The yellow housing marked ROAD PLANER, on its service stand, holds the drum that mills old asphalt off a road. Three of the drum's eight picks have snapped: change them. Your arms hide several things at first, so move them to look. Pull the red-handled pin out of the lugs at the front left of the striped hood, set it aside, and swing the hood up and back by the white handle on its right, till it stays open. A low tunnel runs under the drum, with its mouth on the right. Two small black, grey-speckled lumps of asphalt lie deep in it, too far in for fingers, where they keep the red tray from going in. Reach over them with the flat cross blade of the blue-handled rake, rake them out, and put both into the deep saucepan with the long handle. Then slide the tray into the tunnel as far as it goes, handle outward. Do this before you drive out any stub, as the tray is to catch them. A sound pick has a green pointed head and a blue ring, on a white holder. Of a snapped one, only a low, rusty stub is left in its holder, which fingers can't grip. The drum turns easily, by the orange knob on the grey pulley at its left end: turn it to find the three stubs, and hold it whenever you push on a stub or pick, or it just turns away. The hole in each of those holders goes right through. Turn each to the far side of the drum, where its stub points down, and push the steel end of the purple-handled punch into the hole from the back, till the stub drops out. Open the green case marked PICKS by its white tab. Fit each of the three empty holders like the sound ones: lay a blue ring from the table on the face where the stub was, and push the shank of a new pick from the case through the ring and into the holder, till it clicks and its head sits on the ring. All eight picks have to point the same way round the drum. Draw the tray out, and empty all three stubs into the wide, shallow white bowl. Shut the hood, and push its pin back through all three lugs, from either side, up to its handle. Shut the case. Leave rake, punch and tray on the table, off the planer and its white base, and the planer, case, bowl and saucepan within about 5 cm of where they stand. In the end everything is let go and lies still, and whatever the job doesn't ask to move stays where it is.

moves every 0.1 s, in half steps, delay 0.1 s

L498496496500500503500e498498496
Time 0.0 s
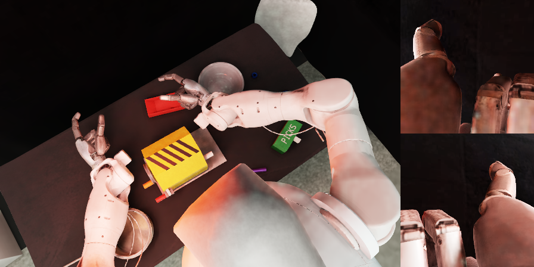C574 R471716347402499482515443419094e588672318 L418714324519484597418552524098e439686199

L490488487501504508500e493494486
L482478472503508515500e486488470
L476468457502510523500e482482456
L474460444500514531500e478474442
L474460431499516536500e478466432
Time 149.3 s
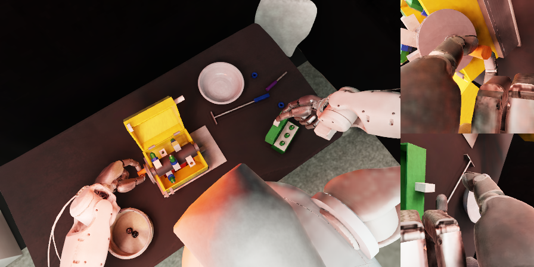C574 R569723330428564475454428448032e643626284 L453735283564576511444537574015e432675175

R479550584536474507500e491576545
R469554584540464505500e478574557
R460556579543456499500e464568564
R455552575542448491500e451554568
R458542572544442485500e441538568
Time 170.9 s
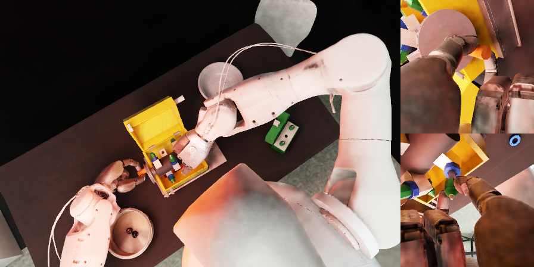C574 R496716289487599501586511550014e582629322 L453735283564576511444537574015e432675175

R499508502
R500508500
R500506500e488490498
R500506500e487488497 L500500500
R499506502 L501502498
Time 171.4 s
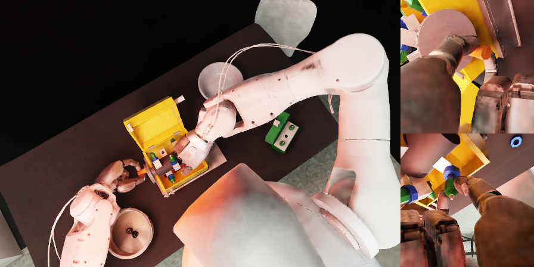C574 R495718289487599501586511550014e581629322 L453735283564576511444537574015e432675175

R499506502
R500506500
R500506500
R500508500 L500502497
R500508500 L500502497
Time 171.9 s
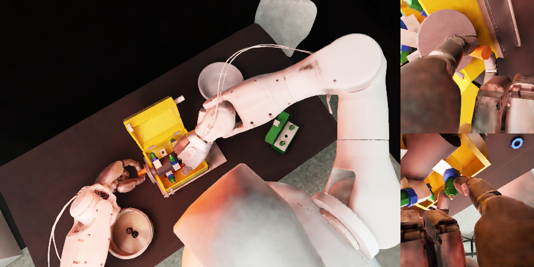C574 R495720289487599501586511550014e580629322 L453735283564576512443536574015e432675175

R500504500
R500504500e490492497 L500502497
R500506500e488492498 L500502497
R499508502 L501504496
R499506502 L501504496
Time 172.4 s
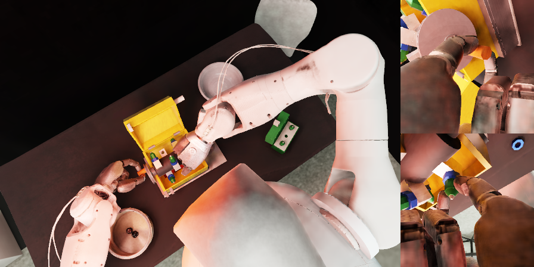C574 R495721289487599501586511550014e578628322 L453735283564576513443536574015e432675175

L501506496
L502506494
L502506494
L502506494
L502506494
L502506494
L502506494
L502506494
L502506494
L502506494
L502506494
L502506494
L502506494
R500498503500500500516 L500504497
R500496503500500500516 L498500499
R502492501500500500512
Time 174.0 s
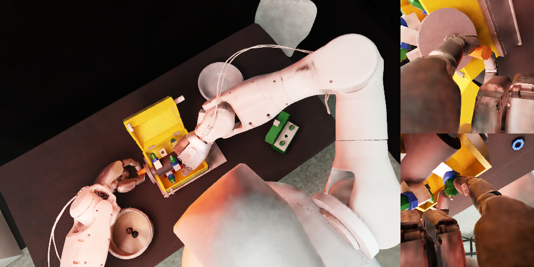C574 R495721289487599501586511550024e578628322 L453735283564576512443537574015e432675175

R501488498
R500488500
R500490500
R500490500
R500490500e498484496
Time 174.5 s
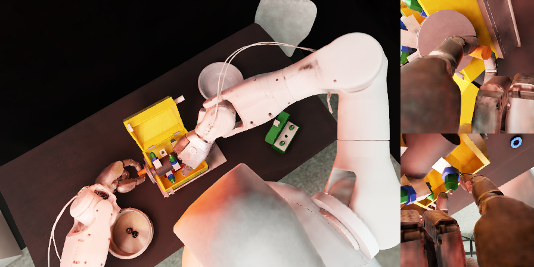C574 R495718289487599501586511550026e579627322 L453735283564576511443537574015e432675175

R501492498e497484495
R500492497
R500492500
R500492500
R500496500
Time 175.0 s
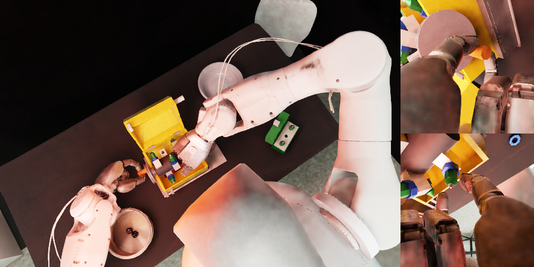C574 R496716288487599501586511550026e579624321 L453735283564576511443537574015e432675175

R500496500
R500494500
R500492500
R500492500e497484495
R500494500e494484495
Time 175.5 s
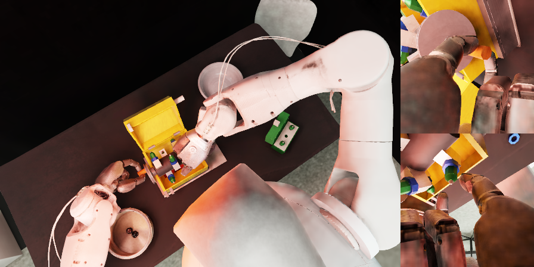C574 R496714288487599501586511550026e580623321 L453735283564576511443537574015e432675175

R500494500
R500492500
R500496500
hold
hold
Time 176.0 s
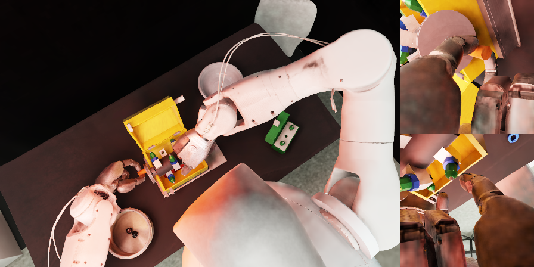C574 R496713288487599501586511550026e583621320 L453735283564576511443537574015e432675175

hold
R511500527501506498500e516498500
R543496591501518496500e555492497
R584492646501532493500e596490492
R609492654498538493500e614498483
R607494624494534498500e602506478
R573496572494522500500e567508483
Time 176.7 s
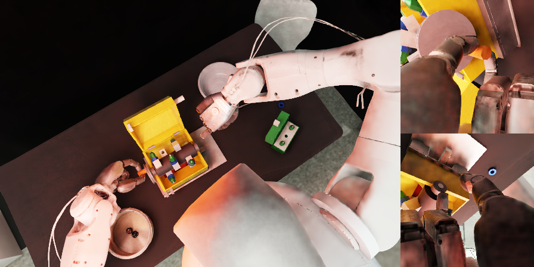C574 R518712321493600502596506526026e599620318 L453735283564576511443537574015e432675175

R526498525497508500500e526504493
R505498504
hold
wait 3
R520520530500512503500e514512499
R584572596500544506500e548538493
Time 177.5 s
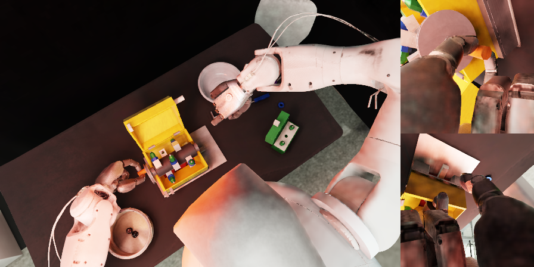C574 R523713326492600502598508519026e609624315 L453735283564576511443537574015e432675175

R674630644502572504500e583566479
R753662631503582497500e599576463
R771652576502574491500e588566454
R695598523502546491500e556540464
R577536502501516496500e521514484
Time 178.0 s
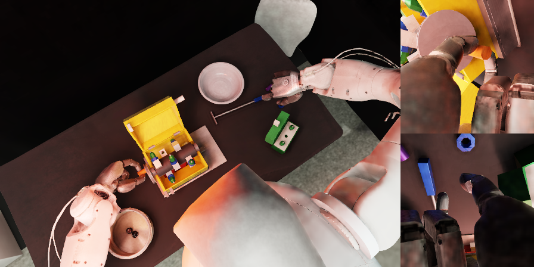C574 R580748352498600508591505458026e626637308 L453735283564576511443537574015e432675175

R510504501
hold
hold
hold
R500506500500496500500 L502504494
R503512500500492500500 L506510490
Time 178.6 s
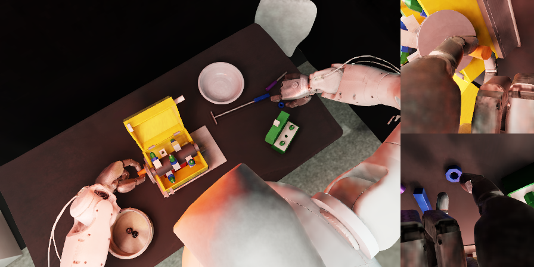C574 R581749352498600508591505458026e627639308 L453736283564576512443536574015e432675174

R501514498500492500500 L509512484
R501514498500492500500 L510508482
R500514500500494500500 L510502482
R500514500 L510500482
R500512500 L509496484
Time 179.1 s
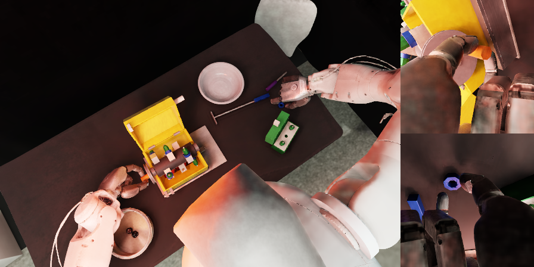C574 R581753352498600508593505463026e623639311 L456738278564576511443537574015e433674171

R497508500 L507492485
R497504500 L504494493
R499502502 L502492494
R499504502e507508495 L504490493
Re509510495 L504490493
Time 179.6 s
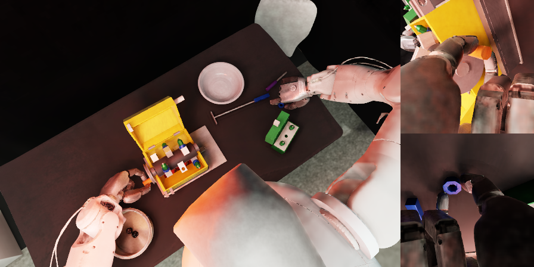C574 R581755352498600509593505464026e621640312 L458736275564576511444537574015e433672168

R504502498500498500473 L501494498
R502500501500498500473 L499496502
R500500500500500500483
R500500500500500500483
R500500500500500500483
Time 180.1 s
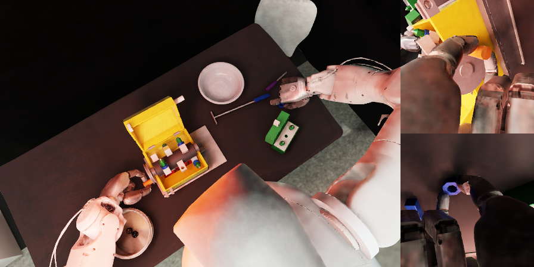C574 R581755352498600508593505464019e623641311 L459736274564576511444537574015e433672167

R500496500
R500490500
R499490502
R499492502
R500492500
R500492500
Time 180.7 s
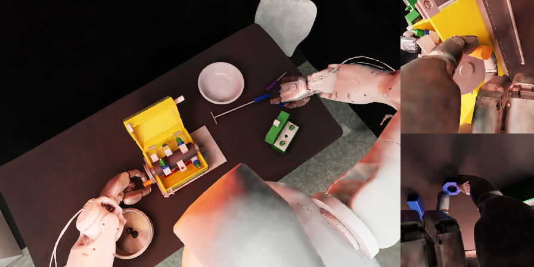C574 R581753352498600508593505464019e624640310 L459736274564576511444537574015e433672167

R500494500
R500494500
R500494500
R500494500
R500492500
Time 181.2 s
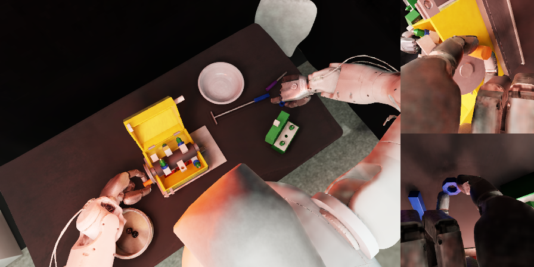C574 R581751352498600508593505464019e626640309 L459736274564576511444537574015e433672167

R500492500
R500494500
R500494500
R500494500
R502494501
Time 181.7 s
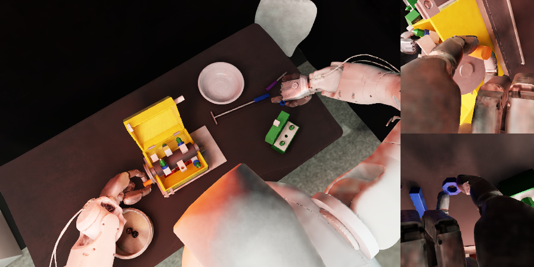C574 R581749352498600508593505464019e628640307 L459736274564576511444537574015e433672167

hold
hold
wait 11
R474492499502496501490e493496505
R409470494500482503490e472486521
R332440476499466504490e444472539
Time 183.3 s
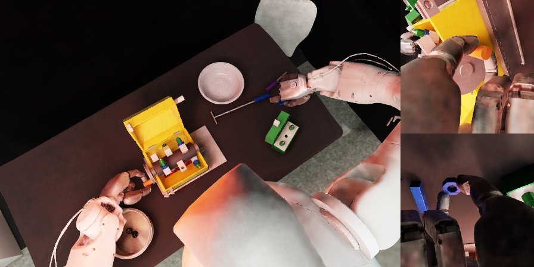C574 R572746352496600508595506470019e623637309 L459736274564576511444537574015e433672167

R283418438499452504490e419460547
R268406394500442503490e400454547
R287408350498436499490e390452538
R331418322500436494490e389454527
R384434321501442493490e399458514
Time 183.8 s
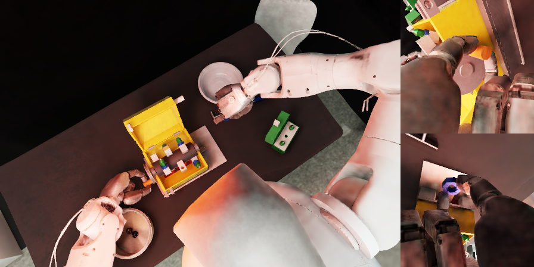C574 R516722319493600504597506523019e602628319 L459736274564576511444537574015e433672167

R430454353502452491490e420468506
R468476411502470494490e452482501
R491492467501490498490e483494499
R498498493
hold
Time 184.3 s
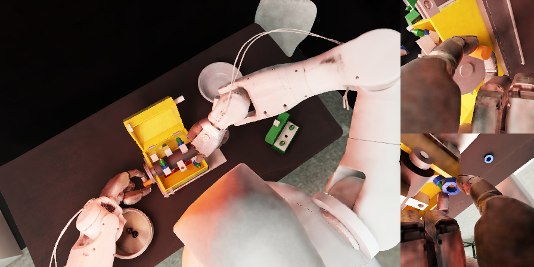C574 R507716298496600504589501545019e585622320 L459736274564576511444537574015e433672167

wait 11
R478506492500494500490e472502502
R427516465500484503490e411510504
R392522430498474506490e371520499
R410518427496478505490e394522492
R463510464496490502490e454512495
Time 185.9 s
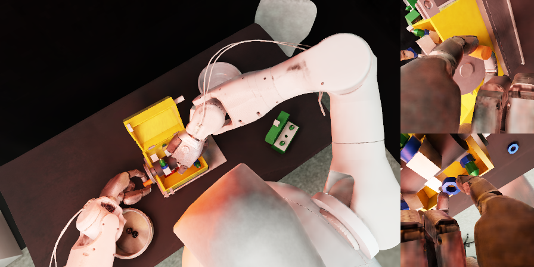C574 R489719287493600502582505557018e571624320 L459736274564576511444537574015e433672167

R494504495
R500500500
hold
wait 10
R500506500
R500512500497500503490
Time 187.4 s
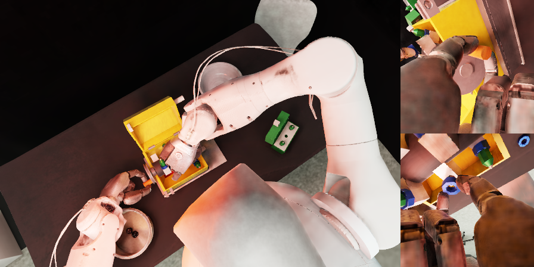C574 R488720286493600501581506558018e566626319 L459736274564576511444537574015e433672167

R500512500
R500508503
R499504502500500500515
R500502500500500500515e493492496
R500502500500500500513e493490496
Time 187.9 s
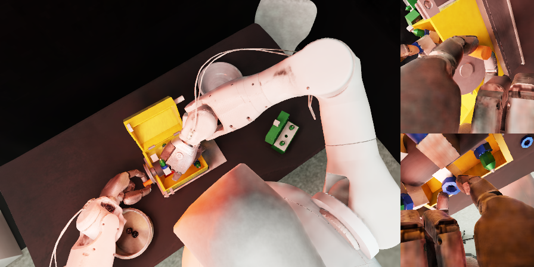C574 R488722286491600500581507558027e566627320 L459736274564576511444537574015e433672167

hold
hold
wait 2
R500488500
R500476500
R502482501
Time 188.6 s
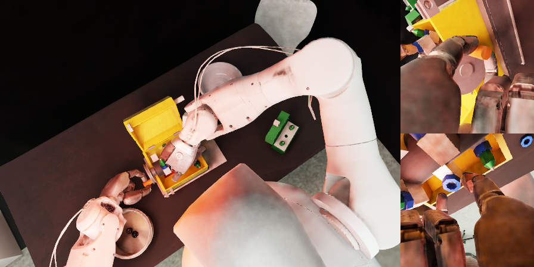C574 R488719286491600500581507558029e565625319 L459736274564576511444537574015e433672167

R502482501500500500496
R500476500
R500482500e496476492
R500494500e494482492
hold
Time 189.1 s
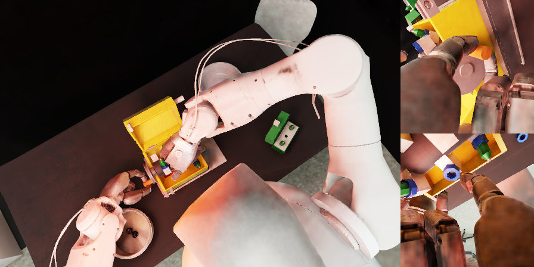C574 R488715286491600500581507558028e567622318 L459736274564576511444537574015e433672167

hold
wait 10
R501500498499500502500e505506504
R504500493491502505500e518520510
R506500487482502509500e533538517
R509502486478504513500e549554523
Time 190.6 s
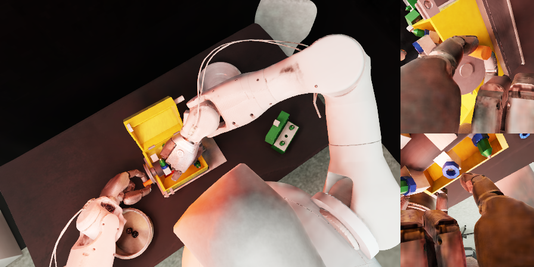C574 R489715284488599493581514557028e572626320 L459736274564576511444537574015e433672167

R516502490473506517500e567568523
R524500499470510520500e585576517
R535502514474516522500e600580505
R550508531476520522500e614576491
R566516545480522520500e621568477
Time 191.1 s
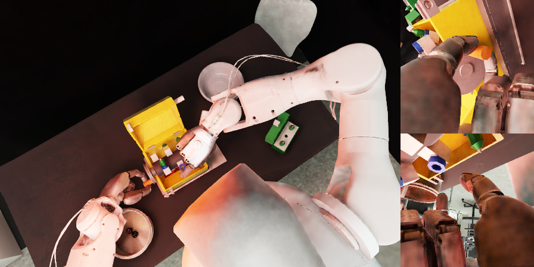C574 R496716286467590472581543540028e594643321 L459736274564576511444537574015e433672167

R587526555489524517500e627552461
R608532562497526510500e627530445
R626536564502526504500e622508435
R641536559508522496500e610484428
R652534549513518490500e596462426
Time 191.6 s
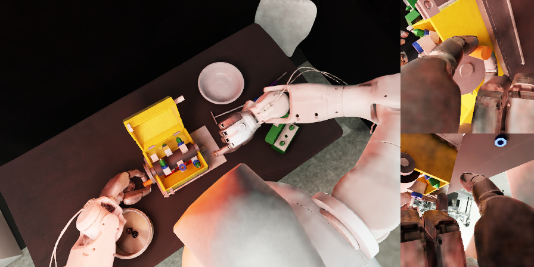C574 R527724302454586479584550521028e625650308 L459736274564576511444537574015e433672167

R653526542517514486500e578446429
R649518531518508481500e558436437
R635508522517502480500e539432447
R618500515515498482500e525434458
R597498509513496482500e513442469
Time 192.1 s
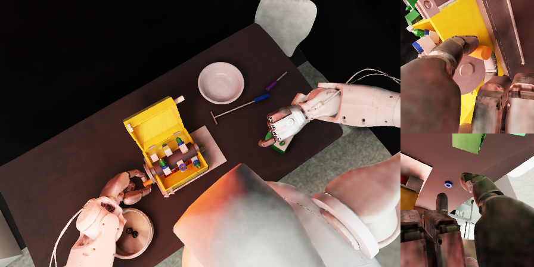C574 R564728310467594496592533523028e640637293 L459736274564576511444537574015e433672167

R569494505507496485500e505456478
R540496502504498493500e502474488
R514498502e501490496
hold
hold
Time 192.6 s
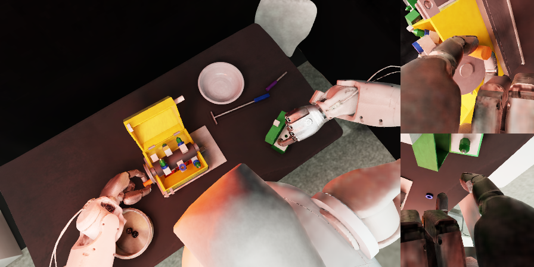C574 R574727311473596500593526525028e642630290 L459736274564576511444537574015e433672167

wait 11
R515518520501508493500e499508504
R545556564502526478500e497528513
R569578592503538469500e493540520
R556560570502530476500e493532518
R522526526499512492500e496514507
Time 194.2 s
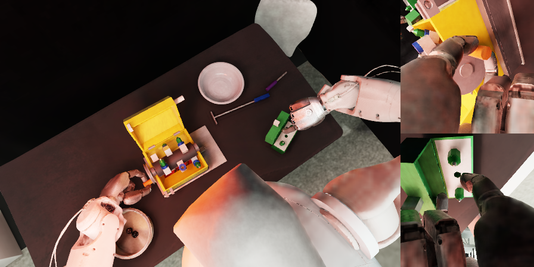C574 R586740326492600505600508505028e641634292 L459736274564576511444537574015e433672167

R503506503
hold
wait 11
R500510500
R500518500
R501520498
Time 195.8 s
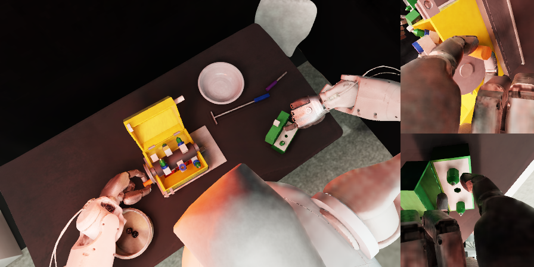C574 R586743326492600505600508504028e640637293 L459736274564576511444537574015e433672167

R501518498
R500516500
R499516502
R500510500501500498473
R500502500501500498473
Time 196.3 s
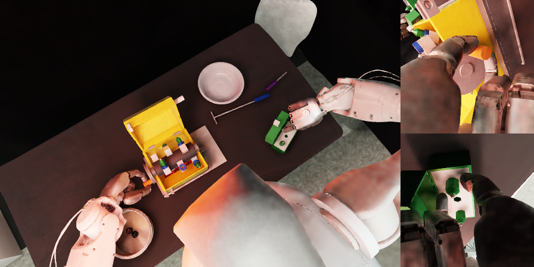C574 R586747326492600505600507504014e640639295 L459736274564576511444537574015e433672167

R502500501500500500488
R502500501500500500488
R500500500500500500488
R500488500
R500476500
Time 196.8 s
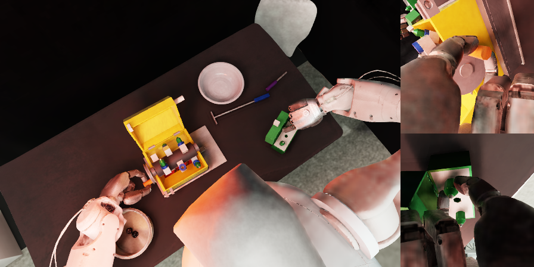C574 R586746326492600505600507504014e640638294 L459736274564576511444537574015e433672167

R500480503
R502480501
R502474501
R500480503
R500480503
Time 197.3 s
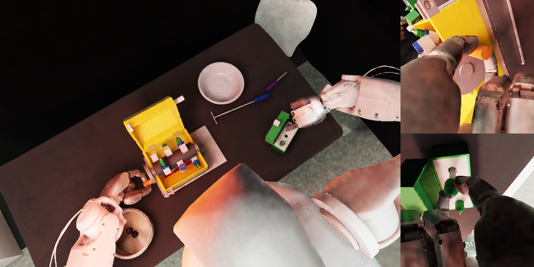C574 R586740326492600505600507504014e641635292 L459736274564576511444537574015e433672167

R502474501
R502480501
R499492502e493486505
Re494490508
R504502495
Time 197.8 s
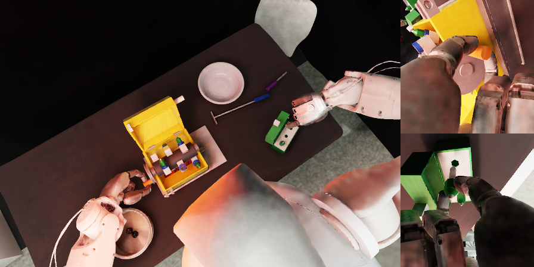C574 R586736326492600505600507504014e641631291 L459736274564576511444537574015e433672167

hold
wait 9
R492486494500498503490e500490497
R471452476499494510490e499466489
R452418455497486516490e494438482
R445406438496480515490e487426481
